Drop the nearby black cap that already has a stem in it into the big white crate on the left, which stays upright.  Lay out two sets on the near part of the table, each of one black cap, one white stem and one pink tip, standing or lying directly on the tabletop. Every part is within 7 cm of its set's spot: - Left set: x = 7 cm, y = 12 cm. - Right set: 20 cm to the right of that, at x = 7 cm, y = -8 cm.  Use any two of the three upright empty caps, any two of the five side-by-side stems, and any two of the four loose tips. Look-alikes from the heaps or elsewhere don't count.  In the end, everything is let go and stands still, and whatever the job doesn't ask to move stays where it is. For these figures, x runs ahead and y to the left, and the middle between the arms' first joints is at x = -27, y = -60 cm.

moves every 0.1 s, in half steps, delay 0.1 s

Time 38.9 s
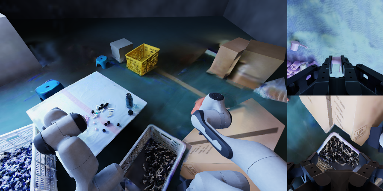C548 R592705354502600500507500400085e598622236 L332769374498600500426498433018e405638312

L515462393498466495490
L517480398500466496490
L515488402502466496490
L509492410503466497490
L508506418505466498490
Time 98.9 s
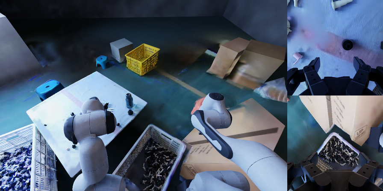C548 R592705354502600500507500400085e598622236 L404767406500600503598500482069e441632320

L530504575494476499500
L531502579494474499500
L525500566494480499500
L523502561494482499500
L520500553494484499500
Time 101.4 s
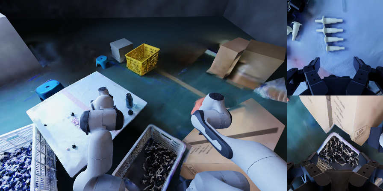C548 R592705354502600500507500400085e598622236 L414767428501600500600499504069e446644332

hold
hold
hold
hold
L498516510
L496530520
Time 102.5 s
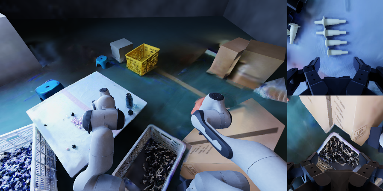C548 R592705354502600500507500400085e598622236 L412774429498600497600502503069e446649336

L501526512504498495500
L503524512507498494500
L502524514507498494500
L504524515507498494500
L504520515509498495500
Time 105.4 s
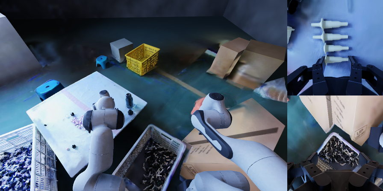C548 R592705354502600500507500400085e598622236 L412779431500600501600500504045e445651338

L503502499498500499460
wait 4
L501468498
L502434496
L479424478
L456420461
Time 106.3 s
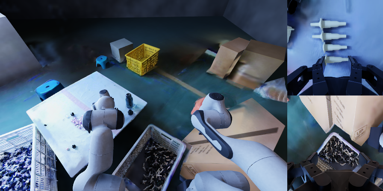C548 R592705354502600500507500400085e598622236 L413775431502600500600498504045e445649336

L435430439
L444452440
L440468434
L437480430
L428486425
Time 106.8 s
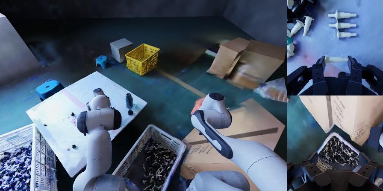C548 R592705354502600500507500400085e598622236 L403767422503600500600497504045e442642331

L436486437
L434486438502502505490
L431486439504502506490
L424488434504502506490
L435488445504502506490
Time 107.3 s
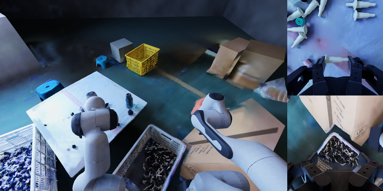C548 R592705354502600500507500400085e598622236 L392767410503600499600497504045e438638327

L432486441504502506490
L430486441504502506490
L424486434504502506490
L435486445502502505490
L431486443
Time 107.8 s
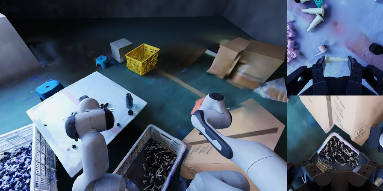C548 R592705354502600500507500400085e598622236 L382767400503600499600498504045e435635324

L429488442504502506490
L424488435504502506490
L435488445504502506490
L434488442
L431486443
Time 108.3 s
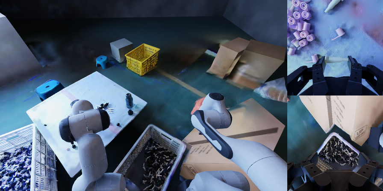C548 R592705354502600500507500400085e598622236 L370767389502600499600498504045e430633320

L425488436
L436488447
L433488444
L431488443
L425488438
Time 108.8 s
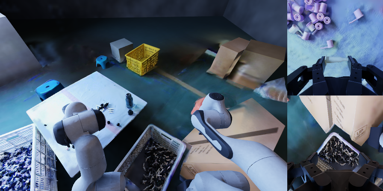C548 R592705354502600500507500400085e598622236 L359767378502600499600498503045e426632318

L435488449
L434490447
L432492446
L426494439
L437494450
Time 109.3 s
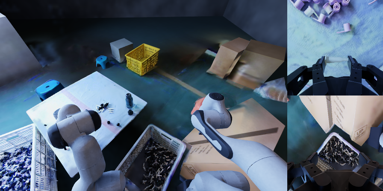C548 R592705354502600500507500400085e598622236 L348767368502600499600498503045e422632315

L435506449
L438516453
L437526455
L440530458
L452538474
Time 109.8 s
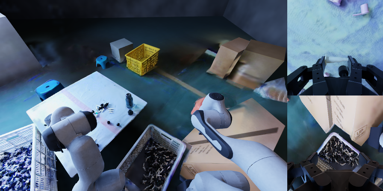C548 R592705354502600500507500400085e598622236 L340769359503600500600497503045e418632314

L466542492
L476540505
L478538510
L478532510
L474528508
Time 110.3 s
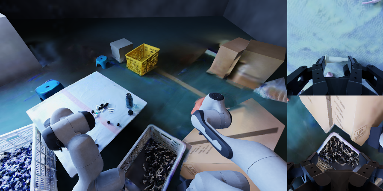C548 R592705354502600500507500400085e598622236 L339775356503600500600497503045e415635316

L473526508
L470520509
L470514509
L472508509
L472506509
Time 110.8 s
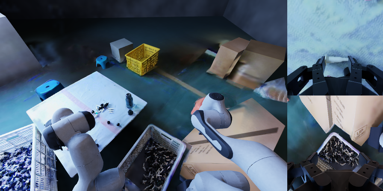C548 R592705354502600500507500400085e598622236 L339778356502600499600498503045e414637318

L474504510
L481506504501500503526
L491506500501500503526
L498504499499500502526
L501502498500500500520
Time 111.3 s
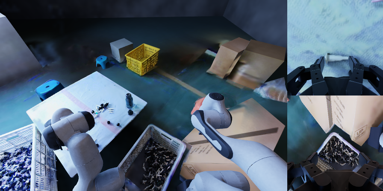C548 R592705354502600500507500400085e598622236 L336779357501600500600499503065e413638318

L503500499500500500511
hold
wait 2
L503468499
L503436499
L503390499
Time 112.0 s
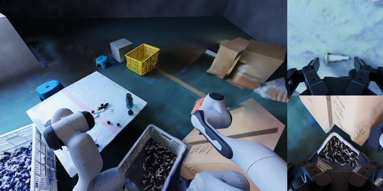C548 R592705354502600500507500400085e598622236 L335776358500600501600500503072e415635316

L506352496
L515326491497498497513
L521318487497498497513
L524366485497496497510
L526420481495496496500
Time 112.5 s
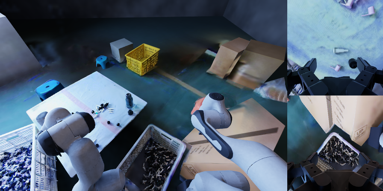C548 R592705354502600500507500400085e598622236 L333751360498600503600502502085e419628308

L525468478493496495500
L524496476491496496500
L523502477491498496500
L520500478490498498500
L514496482494498499500
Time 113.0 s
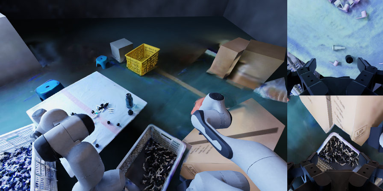C548 R592705354502600500507500400085e598622236 L335748358500600502600500503085e421624303

L509492489
L507492494
L503492497
L503494499
hold
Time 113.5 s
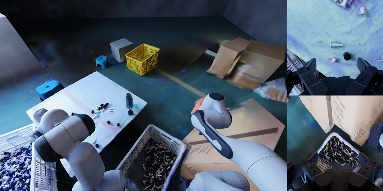C548 R592705354502600500507500400085e598622236 L337747357500600500600500504085e422624303

hold
hold
hold
hold
hold
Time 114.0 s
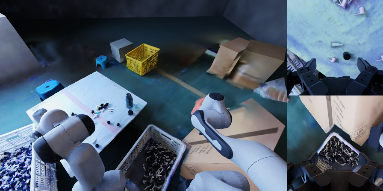C548 R592705354502600500507500400085e598622236 L337747357500600500600500504085e422623302

hold
hold
hold
hold
hold
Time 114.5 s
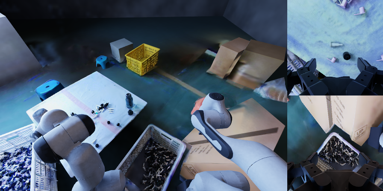C548 R592705354502600500507500400085e598622236 L337747357500600500600500504085e422623302

hold
hold
hold
hold
hold
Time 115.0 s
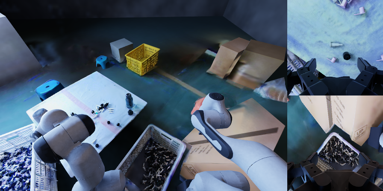C548 R592705354502600500507500400085e598622236 L337747357500600500600500504085e422623302

hold
hold
L496502500
L496502500
done
